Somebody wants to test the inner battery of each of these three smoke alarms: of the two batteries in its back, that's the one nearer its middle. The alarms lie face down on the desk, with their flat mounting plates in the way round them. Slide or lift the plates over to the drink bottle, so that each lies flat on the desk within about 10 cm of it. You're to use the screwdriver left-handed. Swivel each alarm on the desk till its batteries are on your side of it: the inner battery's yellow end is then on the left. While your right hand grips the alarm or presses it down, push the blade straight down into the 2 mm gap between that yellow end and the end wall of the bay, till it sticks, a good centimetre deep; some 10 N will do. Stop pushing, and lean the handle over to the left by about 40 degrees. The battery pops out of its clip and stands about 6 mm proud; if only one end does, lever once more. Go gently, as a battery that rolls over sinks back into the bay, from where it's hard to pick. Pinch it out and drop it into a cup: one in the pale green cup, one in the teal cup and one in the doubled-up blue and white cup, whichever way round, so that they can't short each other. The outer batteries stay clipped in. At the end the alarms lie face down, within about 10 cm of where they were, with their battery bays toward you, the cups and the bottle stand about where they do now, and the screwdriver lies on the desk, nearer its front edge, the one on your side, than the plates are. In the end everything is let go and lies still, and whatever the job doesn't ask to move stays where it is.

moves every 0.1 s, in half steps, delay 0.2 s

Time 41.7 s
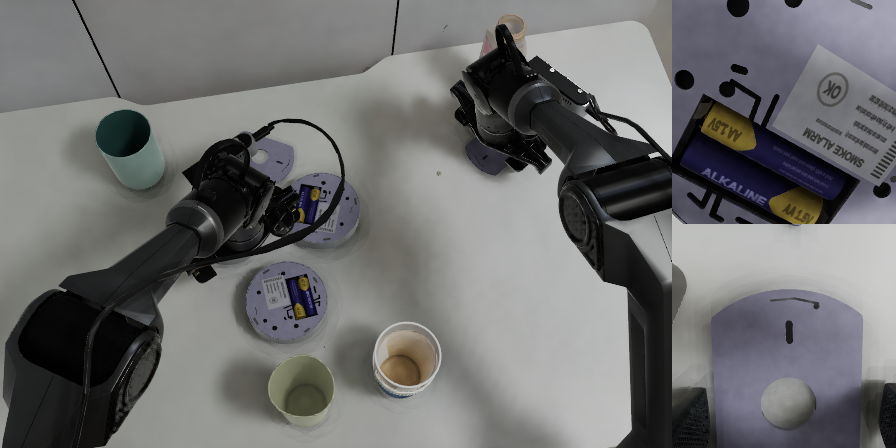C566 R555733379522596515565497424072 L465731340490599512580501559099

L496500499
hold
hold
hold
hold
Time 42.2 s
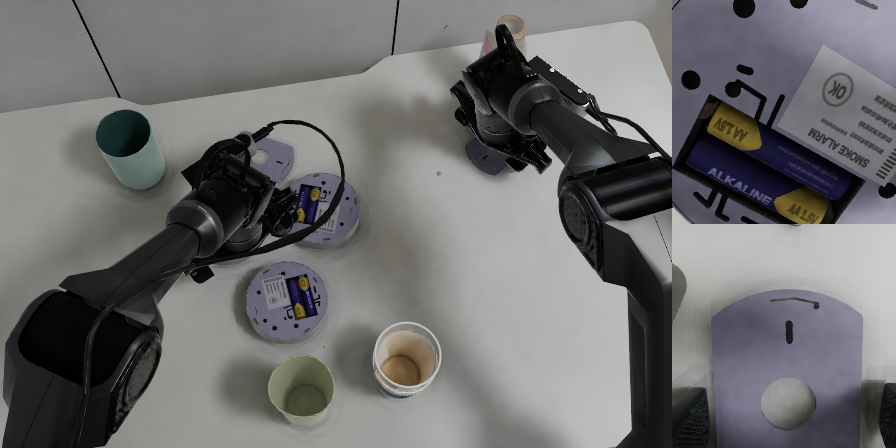C566 R555733379522596515565497424072 L464730339489599511581503559099

R500482500 L508488489
R500466500 L516476479
R500452500 L517460477
R498438502 L514446480
R492452480506484503500 L511440486
R486472459507468503500 L509440487
R466484453509458504500 L505450487502484488496
R446484465513452505500 L501458486502470480500
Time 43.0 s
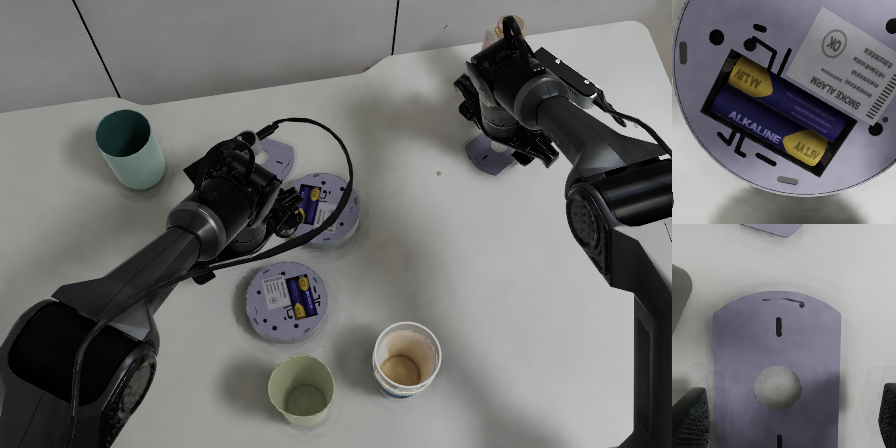C566 R556728377522596515568496427072 L466723336487599510581505558099

R428474480515448505500 L493468482501460474492
R422468491515448505500 L485476481499454471494
R423468500514448503500 L479480480499452473492
R422468503514450503500 L479480482499452473494
R422470503514450503500 L477480481499452473492
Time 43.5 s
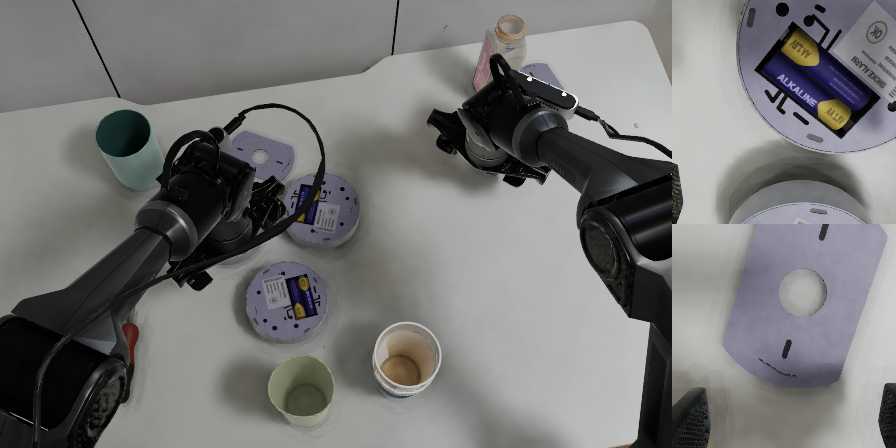C566 R546727370513596526587502451072 L464717332496600507568498574089

R422470505513450505500 L475482481499452475494
R420470505511450504500 L475484481499450475492
R420470505511450504500 L473486481498450477494
R417470509513450507500 L474488479498450477492
R414470512513450507500 L472488476498450479494
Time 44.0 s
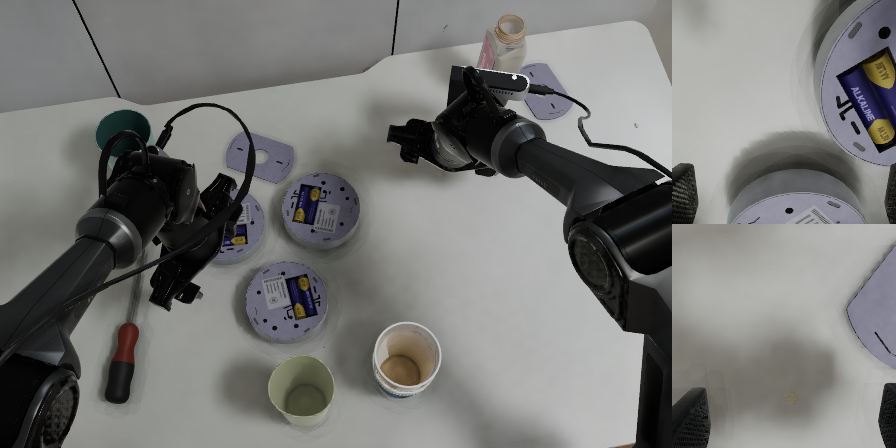C566 R532724371501594533599504484072 L458714327508600504539493592076

R414472512513450507500 L472490476498450479492
R413476510513450507500 L472490476498448479494
R413480508513450507500 L472492476498448479492
R413480508513450507500 L472492474497448481495
R415480506513452507500 L472494474497448481492
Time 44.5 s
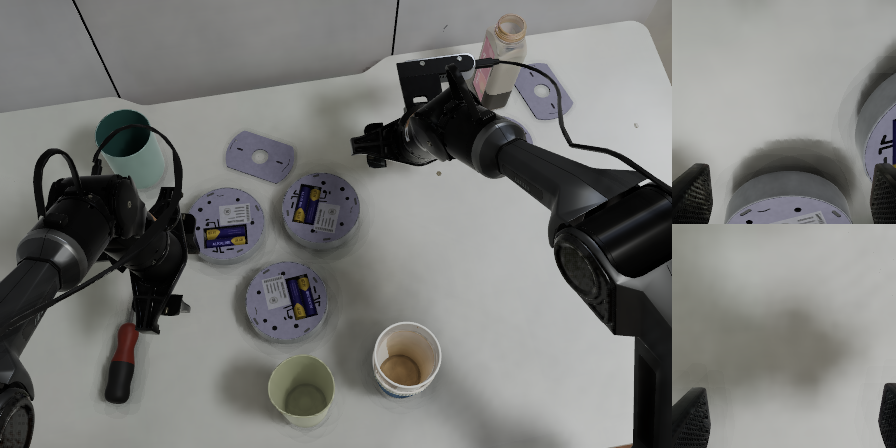C566 R517722372487592537598507519072 L451713321519598504506495600064

R413480506513452507500 L472496474495448483494
R413482506513452507500 L472498474495448483492
R413484506513450507500 L475498473495448483494
R414484504513450507500 L475500473495448483493
R414484502511450504500 L477500473495448485495
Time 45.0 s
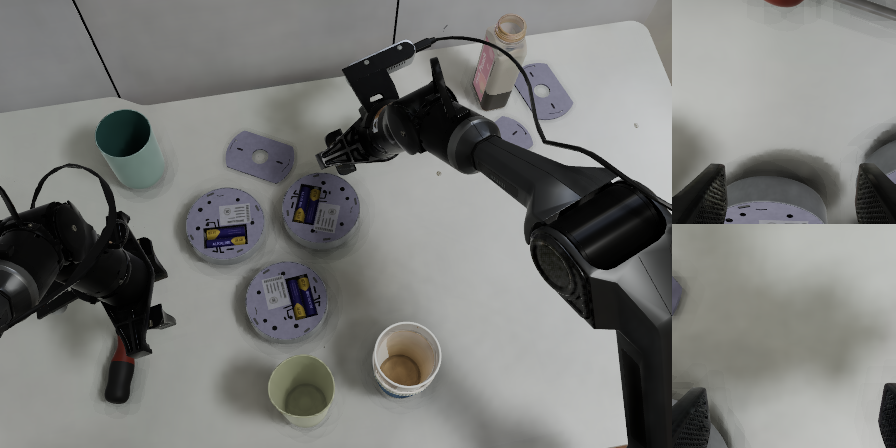C566 R502722374472590535586507550072 L445713314527596506472502596052

R415486498511450504500 L477502473495448485500
R417488496509450504500 L477502473495448485500
R418490494509450504500 L479504474495446485500
R418492493509450506500 L479504474495446485500
R416492490509450506500 L480506476494446487500
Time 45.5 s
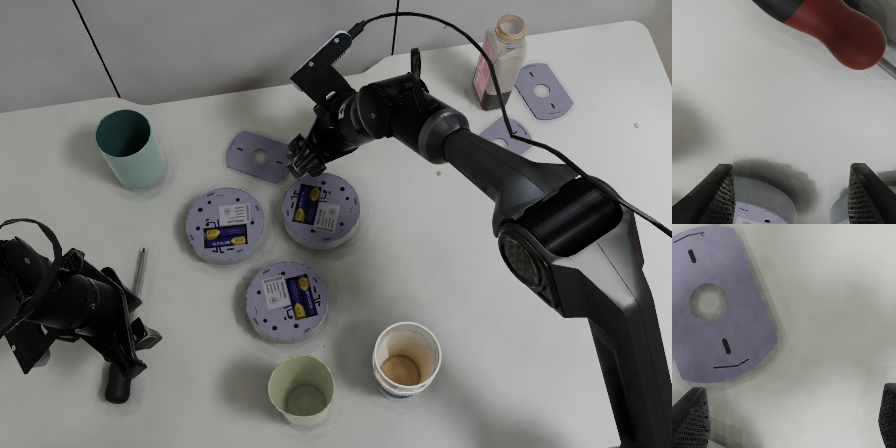C566 R487723375459587528564505577072 L440713308534594510443512581046

R419492489509452506500 L482506476492448486500
R441488489507466503500 L487504485496462491500
R465484489504480503500 L487504485496462491500
R479482492501492504500 L485506481494458489500
R485480493501496504500 L484508477492450486500
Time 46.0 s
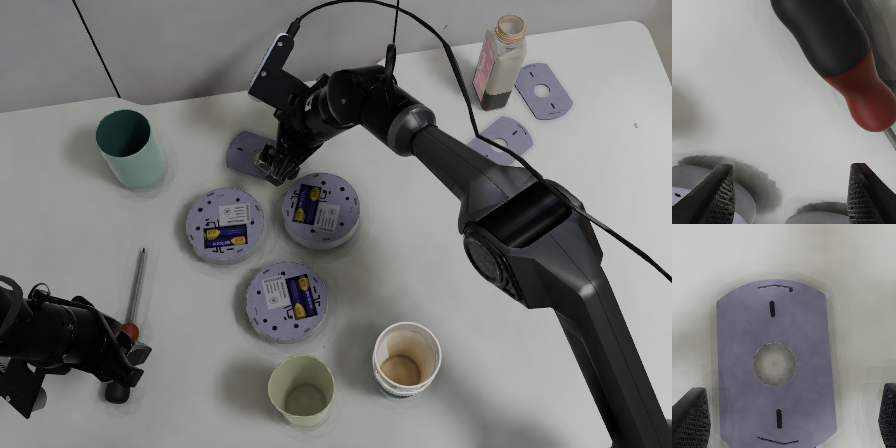C566 R474725375451585519539502592072 L436715303537592516422521559046

R487480495 L484510477492448486500
R487480495 L488506486496462491500
R489482496 L490506488495464493500
R491486496 L490506490495466493500
R494488497 L488508488495464493500
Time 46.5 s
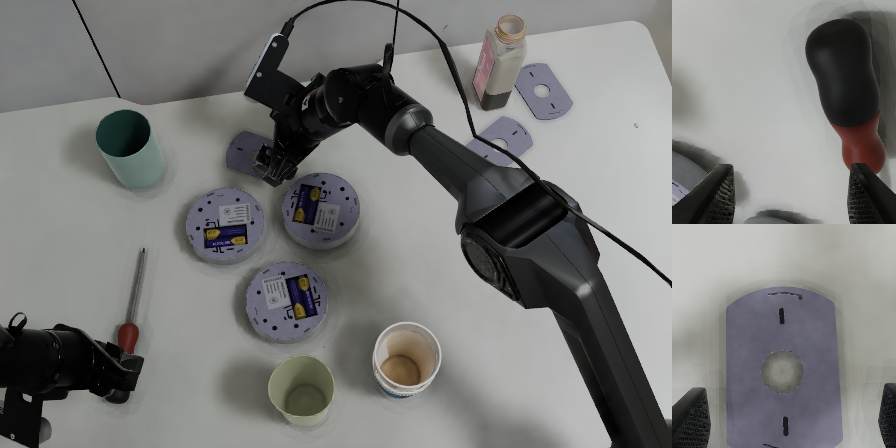C566 R473725374450585518537502593072 L434716298539590520412530536046

R498490500 L492504490497474495500
R500492502 L492504490497472495500
L490506490495470493500
L490508488495464493500
L492506490497472495500
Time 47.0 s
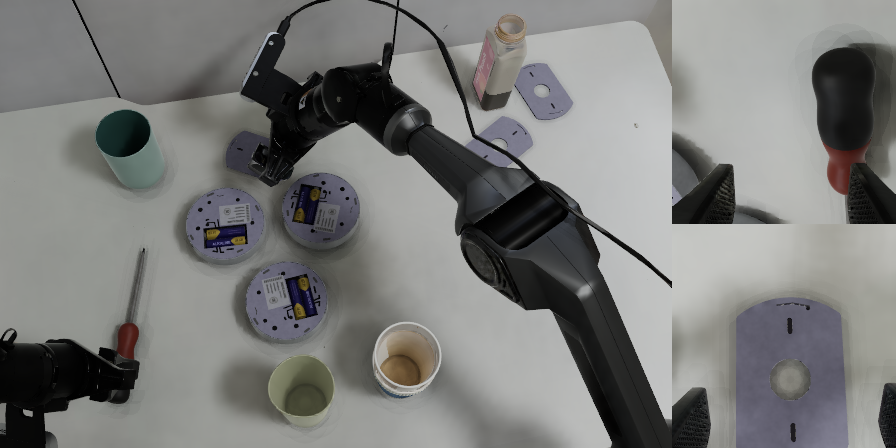C566 R472723374449584518536502593072 L433717296539589523408535519046

L495504495498480498500
L494502499500488500500
L496500499500492500500
L496500499500492500500
L496500499500492500500
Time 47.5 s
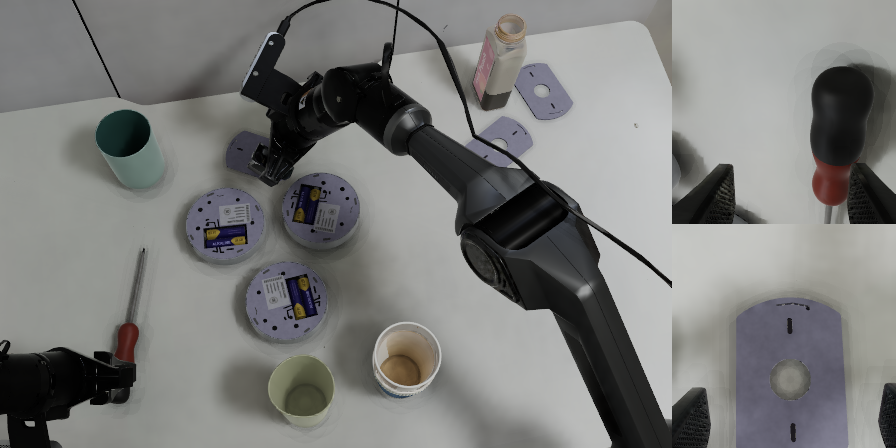C566 R472723374449584518536502593072 L432718295539588526408538508046

L496500497500494500500
L498500498
hold
hold
hold
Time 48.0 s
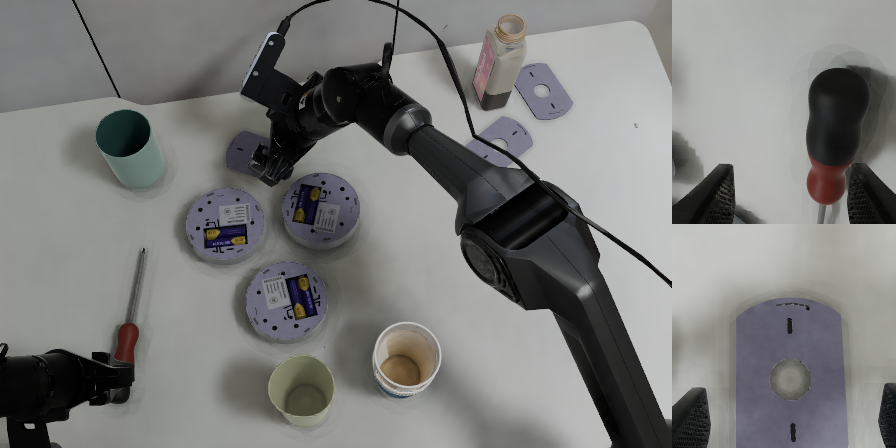C566 R472723374449584518536502593072 L432718295538588527408538506046

hold
R485526505
R470550510500498500500
R470554509
R482552497
R495542493
R498532498
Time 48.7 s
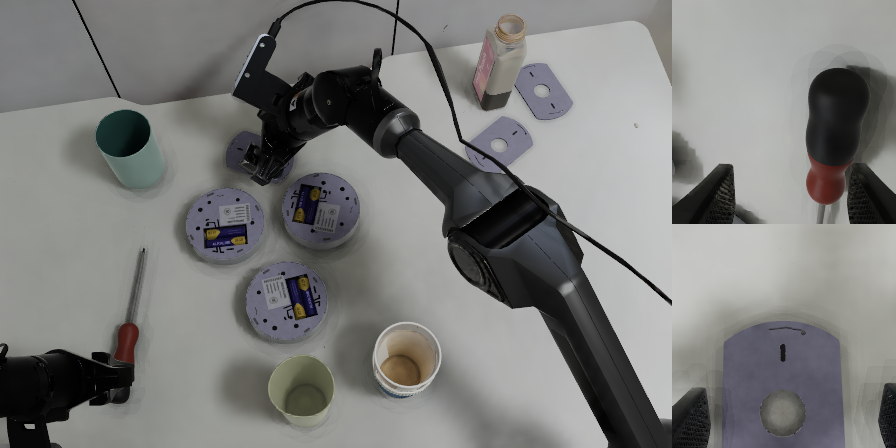C566 R468728376448583518535501594072 L432718295538588527408538505046

R498528500
R498524500
R498516502
R498512502
R498512500
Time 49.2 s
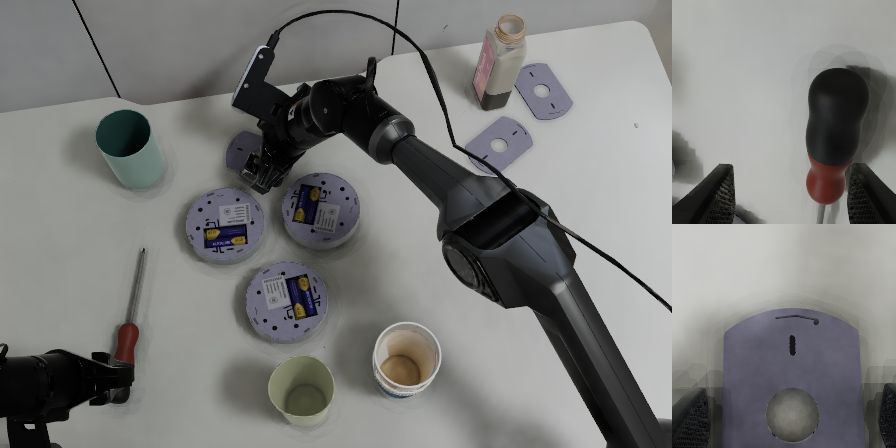C566 R468732375449584517535503594072 L432718295538588527408538505046

R498512500
R498512500
R498512498
R499510496
R499508496
R500504498500500500478
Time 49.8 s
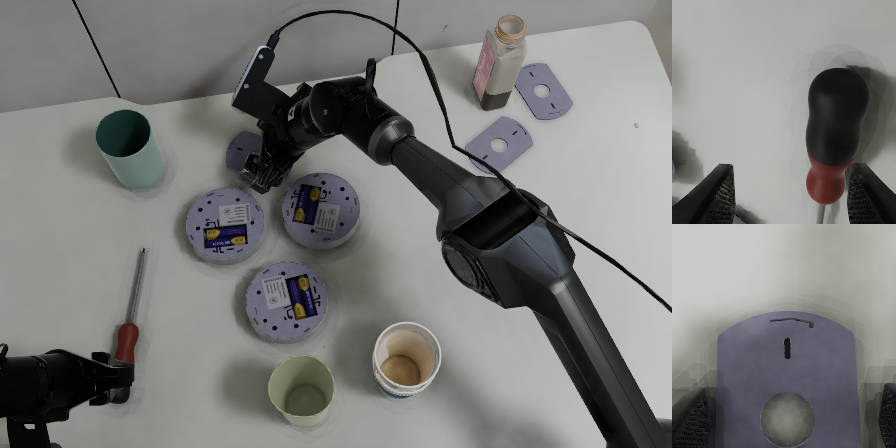C566 R468733376449584518535502593072 L432718295538588527408538505046

R500502498500500500478
R500502498500500500489
R500502498498500500489
R500502498498498500489
hold
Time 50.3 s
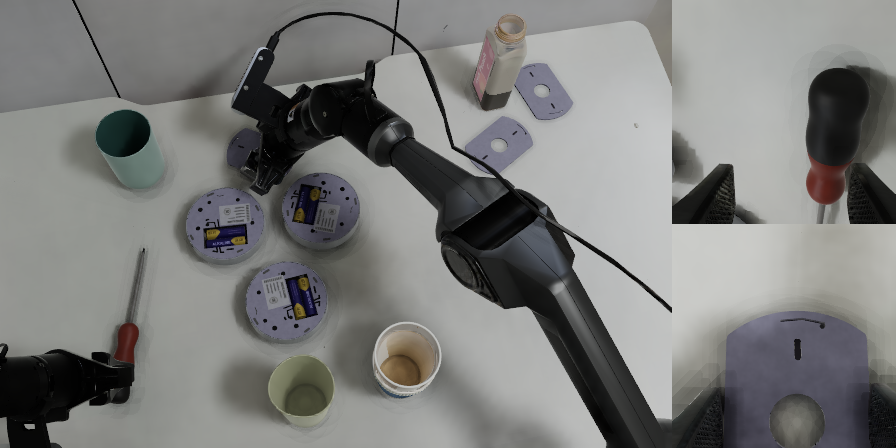C566 R468733376448584518536501593061 L432718295538588527408538505046

hold
R502484498
R502468498
R502454500
R501440504
R499426508
R498420512506502501490
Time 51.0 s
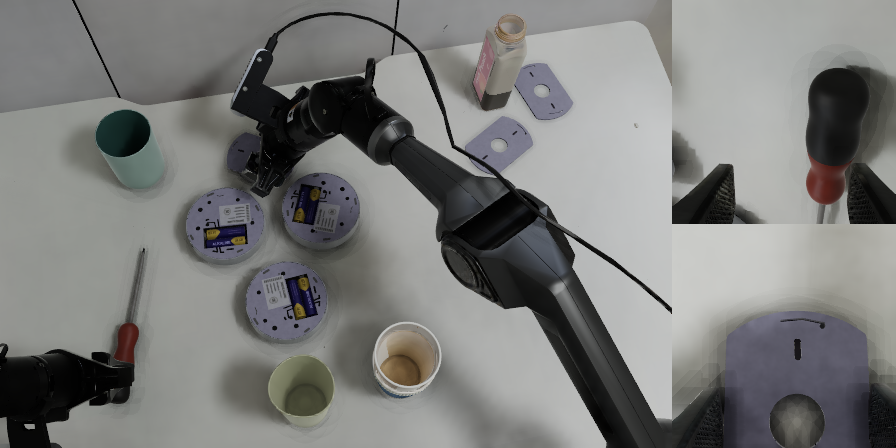C566 R468732374449585515534504594061 L432718295538588527408538505046

R500438510506502501490
R500458508506502501490
R500472508
R500478508
R501480506
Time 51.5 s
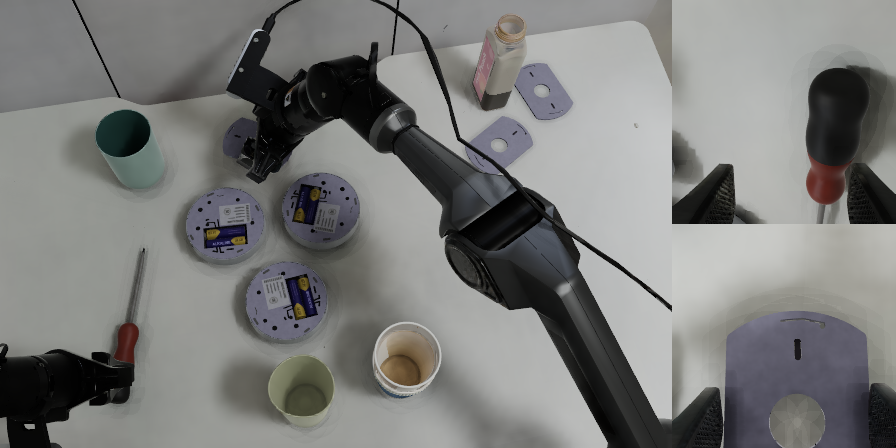C566 R468724375449585516535504594061 L432718295538588527408538505046

R501480506
R499482506
R499488504
R499494504
R500496502
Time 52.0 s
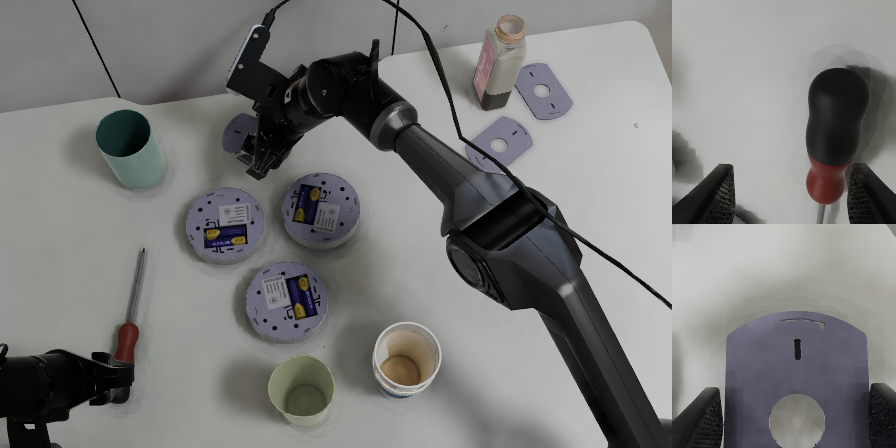C566 R468722375449584517535502594061 L432718295538588527408538505046

hold
hold
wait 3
R523492506500516500490
R549484511500532502490
R568482519500544502490
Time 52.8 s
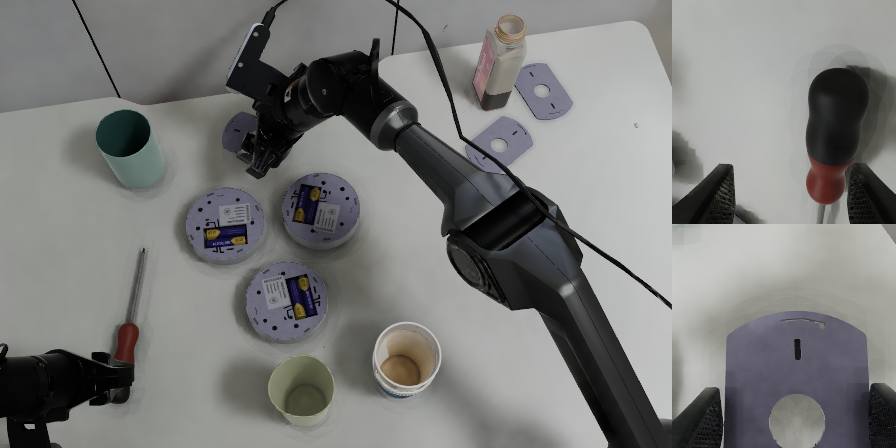C566 R468721375449584517536502593061 L432718295538588527408538505046

R577482525502550502490
R584486528502552500490
R586490529502552500490
R587494527502552500490
R585496526502550500490
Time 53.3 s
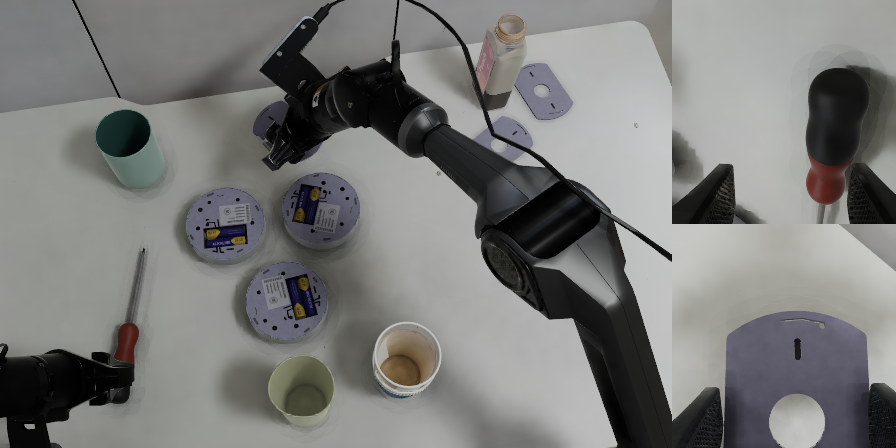C566 R481717377457584532561502579061 L432718295538588527408538505046

R585498524500550500490
R585500524500550500490
R587502523500550500490
R587504523502552500490
R588506521502550500490
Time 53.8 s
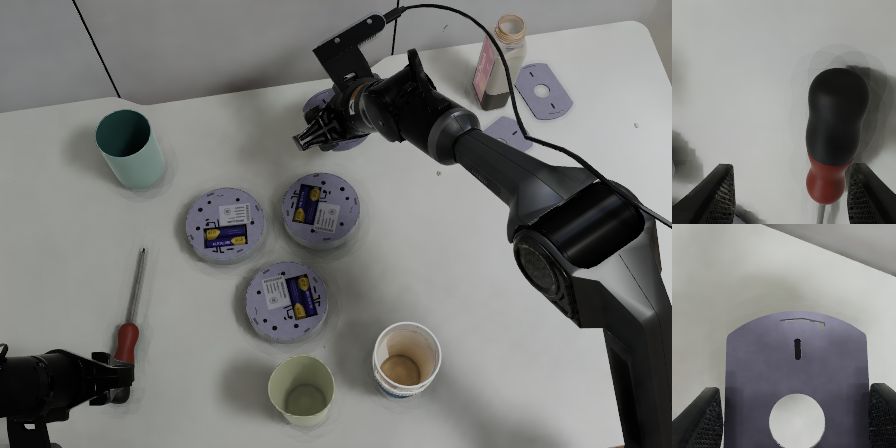C566 R497715381471585545585500553061 L432718295538588527408538505046

R588508521502550500490
R588510521500550500490
R588514519500550500490
R588522517498550498490
R591528513498552498490
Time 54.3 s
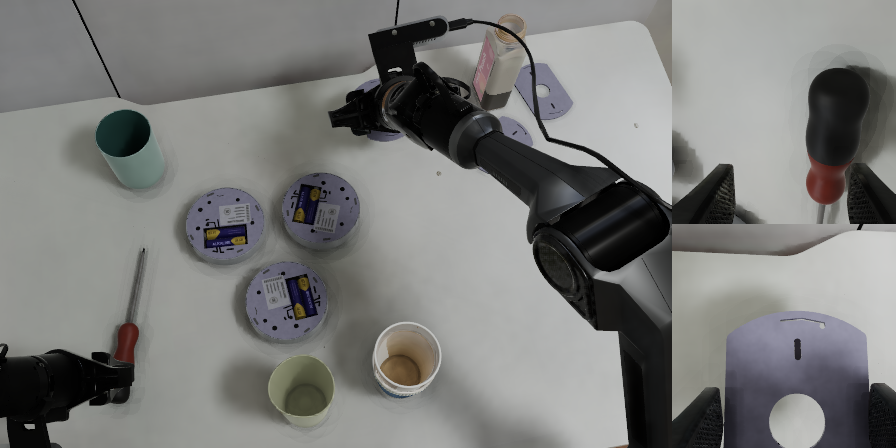C566 R513715385489583554598500520061 L432718295538588527408538505046

R589536513496552497490
R586546510497550495490
R564544504495536495490
R549548501495532495490
R536550501497528495490
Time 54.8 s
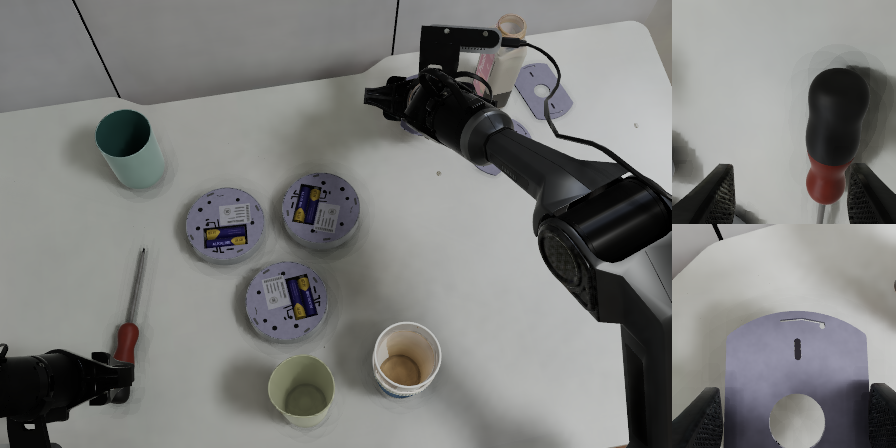C566 R528718389507583556599501486061 L432718295538588527408538505046

R532550502497528495490
R530542502497524495490
R524536501497516495490
R518532499497508495490
R515530499497504495490
